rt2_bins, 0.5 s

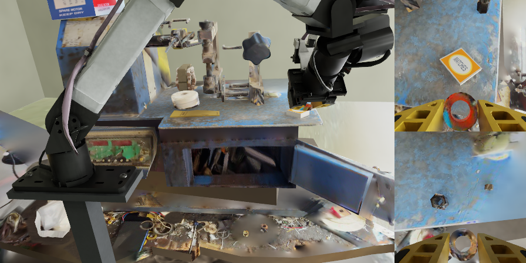R 439 -150 300, 0 59 -81, 99 -9 -7, 23. L 272 -97 308, 65 12 -75, 16 -99 -2, 27. Camera -409 4 545, 90 19 -40, 17 -98 -9

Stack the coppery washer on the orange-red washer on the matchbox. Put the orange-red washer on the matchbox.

0 127 126 129 128 128 128 206 136 128 127 128 128 133 195
